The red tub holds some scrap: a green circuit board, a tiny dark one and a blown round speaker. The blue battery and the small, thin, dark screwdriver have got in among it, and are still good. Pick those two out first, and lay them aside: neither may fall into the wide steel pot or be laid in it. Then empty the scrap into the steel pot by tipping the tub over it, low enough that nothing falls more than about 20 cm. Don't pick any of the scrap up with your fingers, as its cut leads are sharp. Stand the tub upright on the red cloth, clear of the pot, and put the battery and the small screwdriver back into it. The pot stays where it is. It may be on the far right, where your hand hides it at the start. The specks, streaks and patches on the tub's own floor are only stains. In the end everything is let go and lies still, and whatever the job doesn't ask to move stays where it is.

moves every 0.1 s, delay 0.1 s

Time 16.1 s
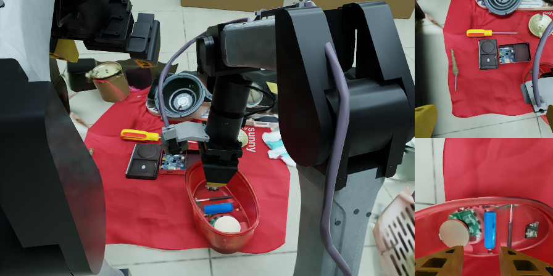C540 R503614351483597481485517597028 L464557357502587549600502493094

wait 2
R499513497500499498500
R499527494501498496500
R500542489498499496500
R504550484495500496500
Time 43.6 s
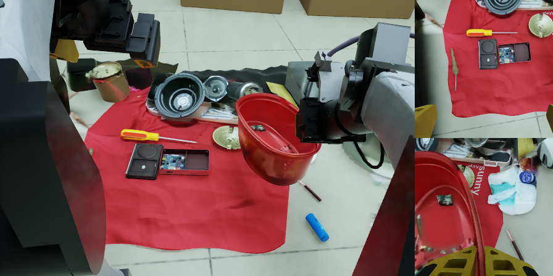C540 R547591367484571569599510512004 L464557357502587549600502493094

R545499529503491500498
R546501529503491500498
R547503528502492501498
R548504528502493501498
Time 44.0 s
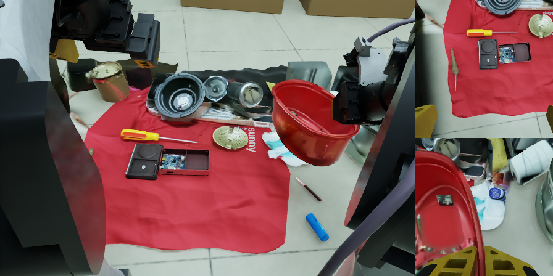C540 R565589378483570569599510514004 L464557357502587549600502493094

R548503528502493500498
R549502527503493499498
R550499526504493496498
R552497524505493493498
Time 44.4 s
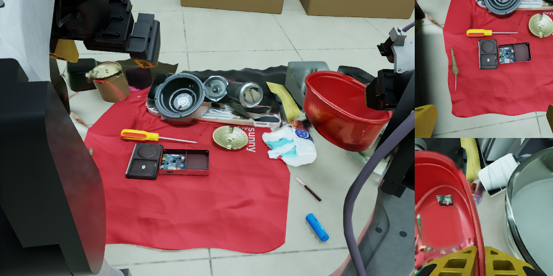C540 R583589388483570569598508516004 L464557357502587549600502493094

R553494523506492489498
R555493523507492486498
R555492522507491482498
R554493522507491479498
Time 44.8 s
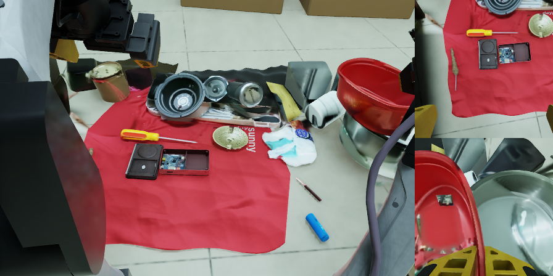C540 R601584397490568573598494519004 L464557357502587549600502493094

R555494522507491475498
R556496522507492473498
R556498522507492469498
R556500523508492467498
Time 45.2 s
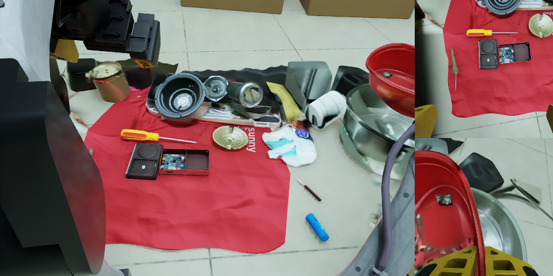C540 R619577406502560580591466524004 L464557357502587549600502493094

R549503519507492467498
R542507515507493468498
R533510510506493469498
R527515507505494470498
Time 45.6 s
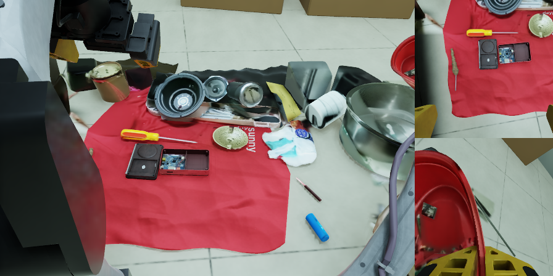C540 R633571414516544588571433521004 L464557357502587549600502493094

R517527501502495472498
R510526496502495472498
R499517489503495471498
R490499484506495468498
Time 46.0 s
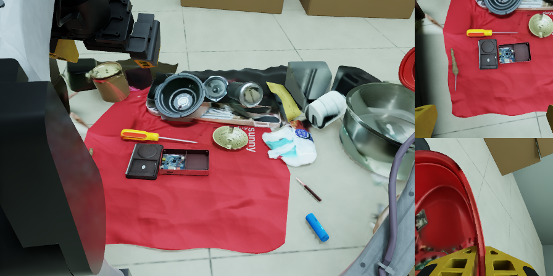C540 R638579418521531593546413518004 L464557357502587549600502493094

R482486480507495467498
R477484478508495467498
R473490478507495467498
R472498479506495468498
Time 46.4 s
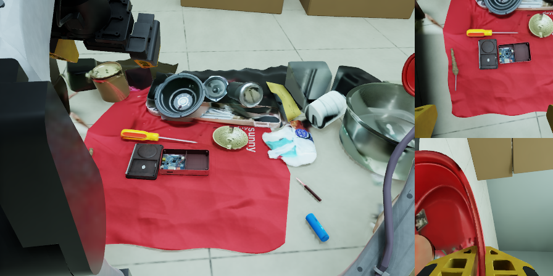C540 R634576414525511596514401508004 L464557357502587549600502493094

R471504480505495469498
R470505480505494469498
R469505480505494468498
R468504480506494467498
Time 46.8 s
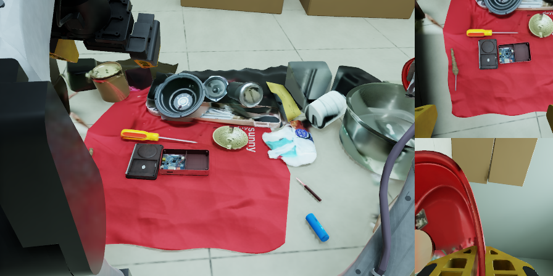C540 R627577408521494598483402498004 L464557357502587549600502493094

R477502485503496476498
R486505491499498487498
R493506493498499494498
R495503494499500495498
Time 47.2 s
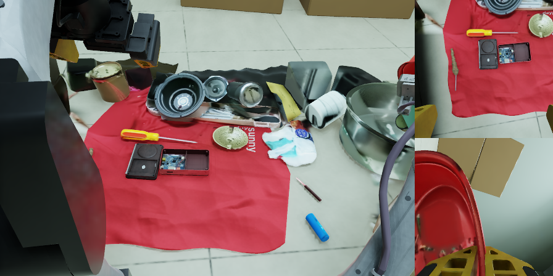C540 R621576406514485598463408491004 L464557357502587549600502493094

R495504494499500496498
R496505494499500497498
R497503495
R498499496
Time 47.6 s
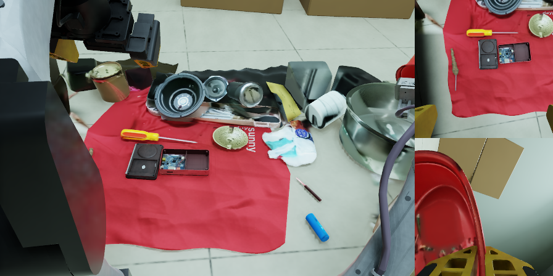C540 R620578405513485598460409492004 L464557357502587549600502493094

R499497498
R500498499
hold
hold
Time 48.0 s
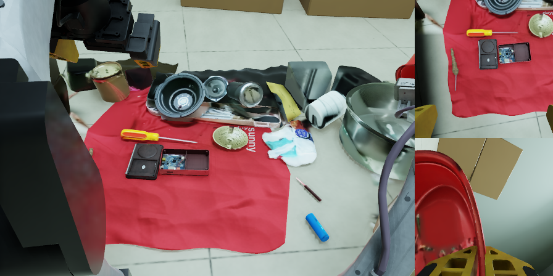C540 R619577405512485598459409491004 L464557357502587549600502493094

hold
R511499507496503514498
R522497514493507528498
R535489520493511538498
R542475522496514541498
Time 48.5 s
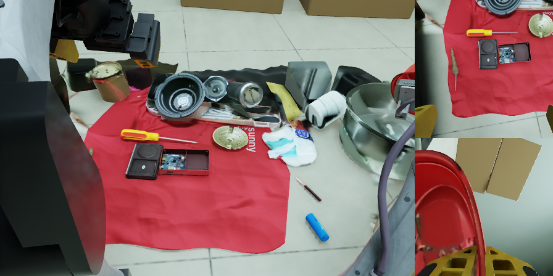C540 R622583407517500599478403504003 L464557357502587549600502493094

R543473521497515543498
R542480520496516545498
R534493515495516547498
R526509510493516549498
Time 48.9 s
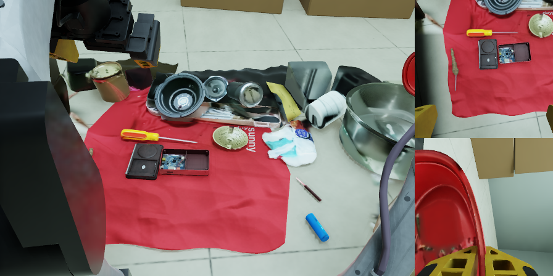C540 R633573412526520595522403514003 L464557357502587549600502493094

R507520499491516551498
R491519491491517550498
R473519483492516549498
R462516477493516547498
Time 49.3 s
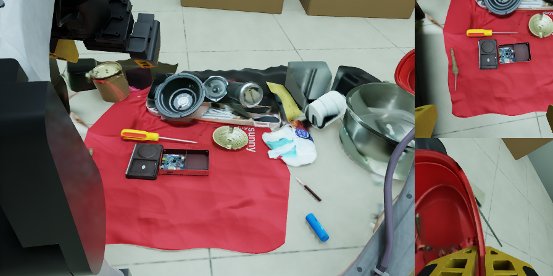C540 R633578409523547585569431520003 L464557357502587549600502493094

R450510474495515542498
R442505472496513539498
R438507474496511536498
R436514474496510535498
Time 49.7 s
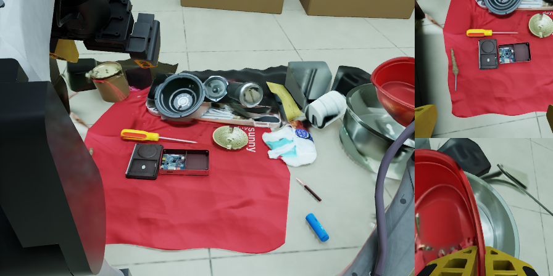C540 R618583399512562577593466513003 L464557357502587549600502493094

R435520476495509532498
R434520476495508530498
R440516479496507526498
R446512482497506522498
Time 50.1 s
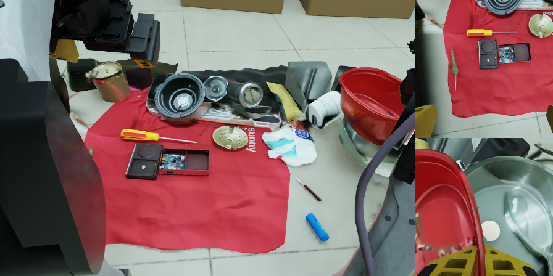C540 R597589389500569573600494506003 L464557357502587549600502493094

R466507490499504516498
R482503497500503511498
R493502501500502507498
R494503502500501506498
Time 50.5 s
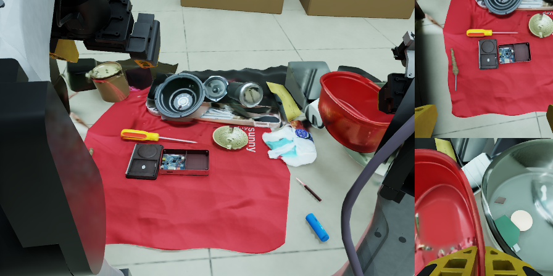C540 R588590385495569572600506502003 L464557357502587549600502493094

R495503502500501505498
R494503502500500505498
R495503502500500504498
R496502502
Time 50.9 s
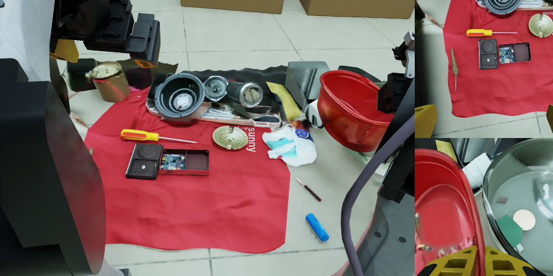C540 R587590386494569572600508501003 L464557357502587549600502493094

R498503501
R499503500
R500503500
R501502500
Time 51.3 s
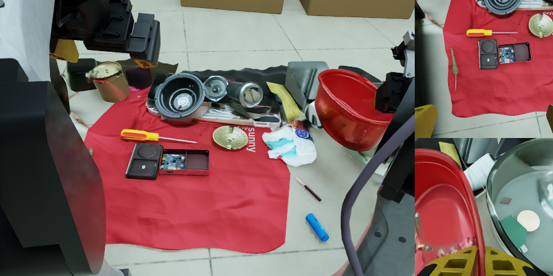C540 R586590386492569572599510501003 L464557357502587549600502493094

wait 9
R486501492
R471501484
R452499473
R445489469
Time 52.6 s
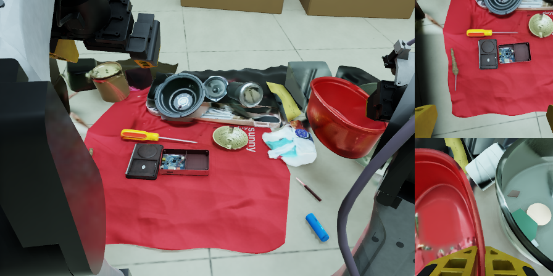C540 R580594383490570570599512502003 L464557357502587549600502493094

R443486467502503497498
R445490467501504498498
R447495466500505499498
R449498465500506499498
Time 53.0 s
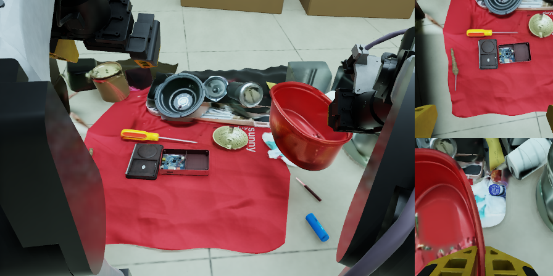C540 R558591372488569571599510507003 L464557357502587549600502493094

R451504466500507499498
R453511466499508500498
R469530473498509500498
R485544481499510499498
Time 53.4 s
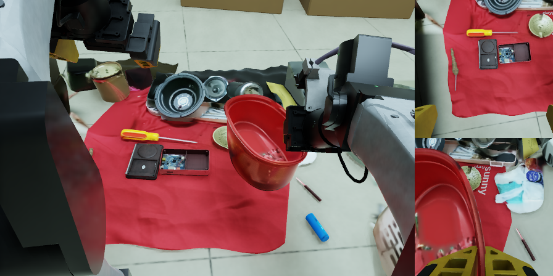C540 R537593361486568572599510510003 L464557357502587549600502493094

R501557489498510499498
R508562492497509499498
R510551495497507498498
R508544494496505498498
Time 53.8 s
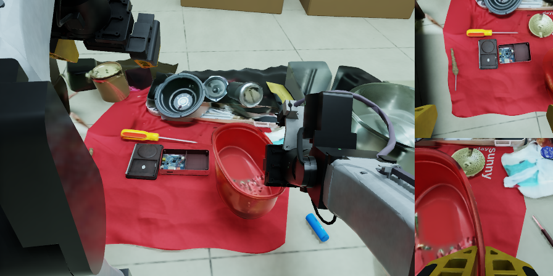C540 R534610359489567573599511506003 L464557357502587549600502493094

R507531496498505498498
R506524497498504499498
R506515497498504499498
R506509497499504499498
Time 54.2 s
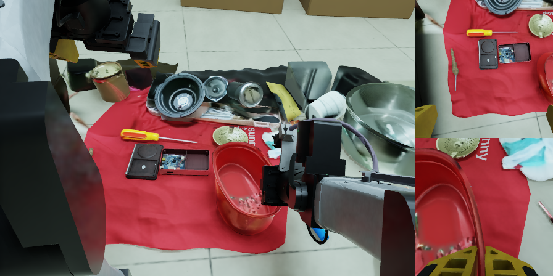C540 R534620358490569572599510505003 L464557357502587549600502493094

R506503498500504499498
R505503498499503499498
R505502498499503499528
R505501498499503499528
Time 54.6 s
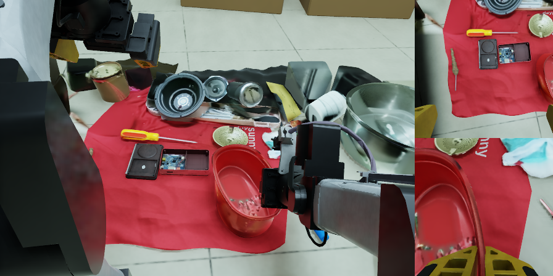C540 R534620358490569572599511504008 L464557357502587549600502493094

R505501498499503499517
R504501498
R504501498
R503501498
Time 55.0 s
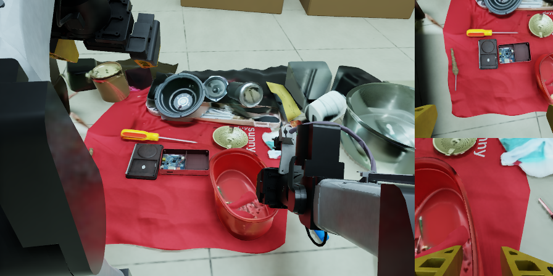C540 R535621358490569572599510503029 L464557357502587549600502493094

R503501498
R502500499
hold
hold
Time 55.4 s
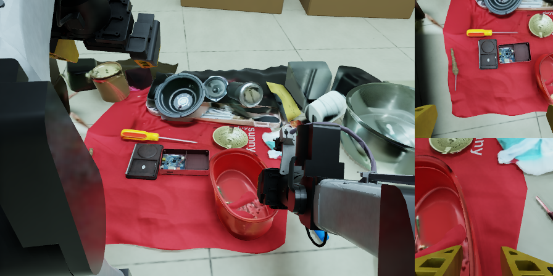C540 R535621358492569572600510502029 L464557357502587549600502493094

hold
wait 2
R500481503
R500463506
R513448519495491495500
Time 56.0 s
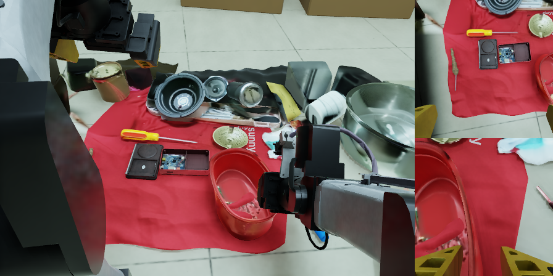C540 R535622355492573567599510501029 L464557357502587549600502493094

R525443530489482490500
R535467533478469486500
R538489533472458484500
R539503534471454484496
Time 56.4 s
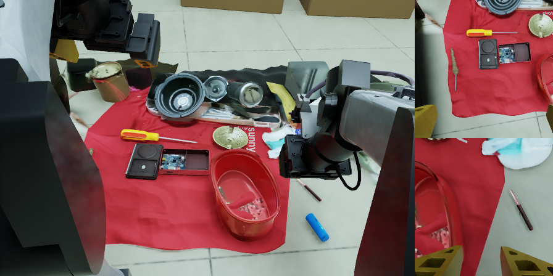C540 R545610358491590543599505510029 L464557357502587549600502493094

R540506535474453484500
R529502529487465487500
R519499520498477491500
R509496510501487495500
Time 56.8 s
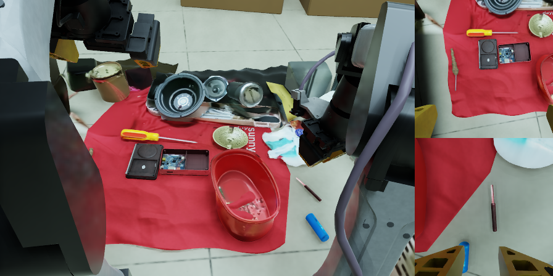C540 R555613365492599511589503545026 L464557357502587549600502493094

R505496509502492498500
R503497509502495499500
R502498508501496500500
R502499506
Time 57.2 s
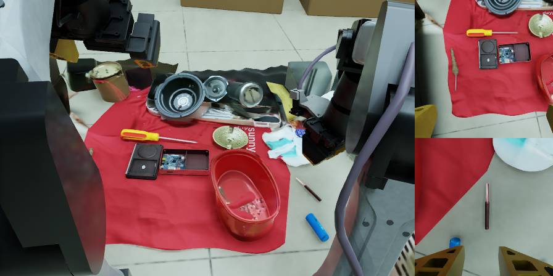C540 R556612366494599511586500552026 L464557357502587549600502493094

R501501504
hold
hold
hold
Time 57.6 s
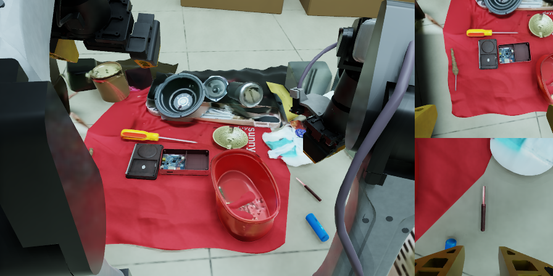C540 R557612368494599511585500553026 L464557357502587549600502493094

hold
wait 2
R498514499
R498528498
R497544495
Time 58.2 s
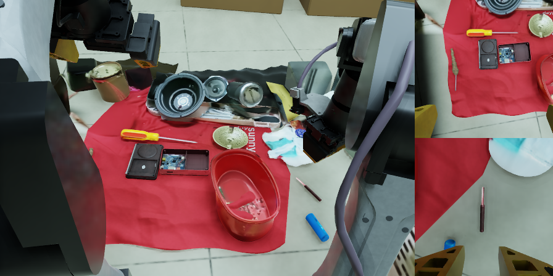C540 R557613369494599512584498553026 L464557357502587549600502493094

R495554490496501501500
R495549490496501501500
R496540490497500501500
R496529491
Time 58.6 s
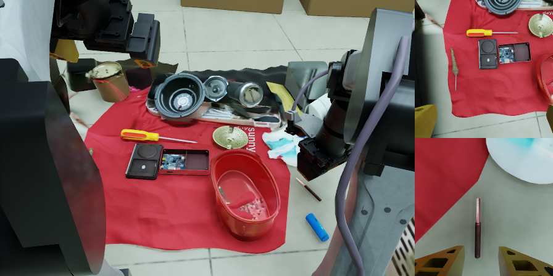C540 R557627369494599513585498553026 L464557357502587549600502493094

R496523491
R496520491
R497520492
R497516492
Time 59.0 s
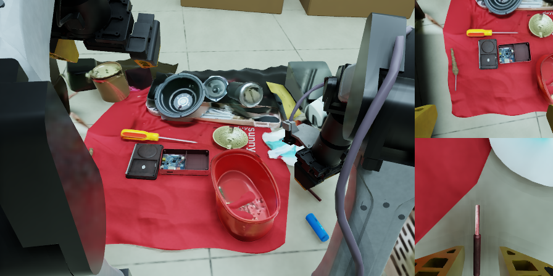C540 R557633369494599513585498553026 L464557357502587549600502493094

R496512492
R497509492
R497508492
R497508492
R497508492
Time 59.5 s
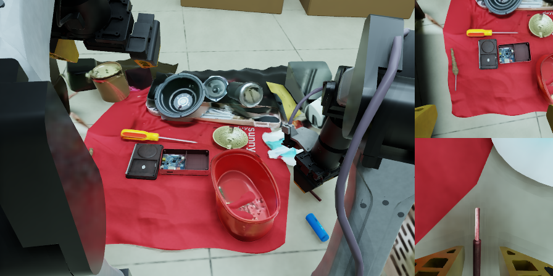C540 R557635368494599512585499553026 L464557357502587549600502493094

R497505494
R498503497
R499501499
R499501499
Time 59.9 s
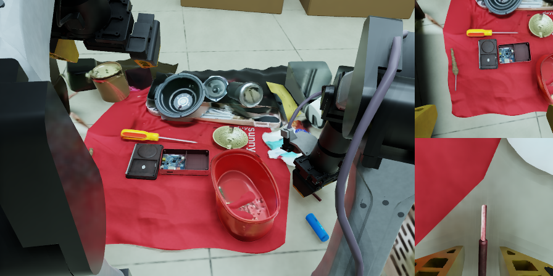C540 R556636367494599511585500553026 L464557357502587549600502493094

R499501499
R499501499
R499501499
R499501499
R499501499
R499501499
R499501499
R499501499
R499501499499500500474
R499501499500500500474
R498501497499500501493
R498501497
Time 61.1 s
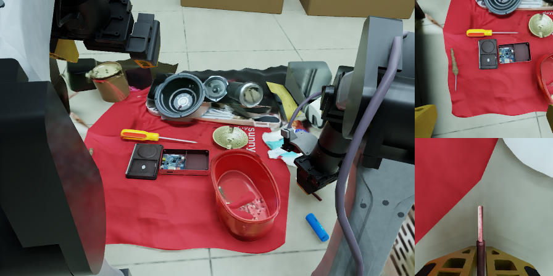C540 R557636367494599512585499553005 L464557357502587549600502493094

R498501497
R498501498
R499484500
R500468503
R498445507501501500496
R500425519507502498496
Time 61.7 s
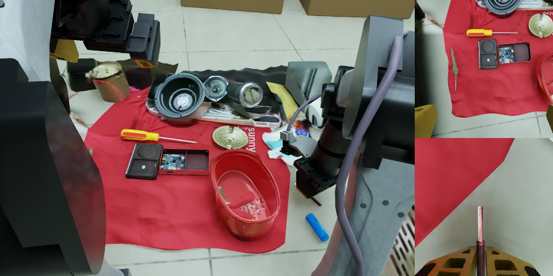C540 R555634362491600503584506553005 L464557357502587549600502493094

R488419517511505496496
R473423511511507495496
R456444496507511495496
R450462487506515495496
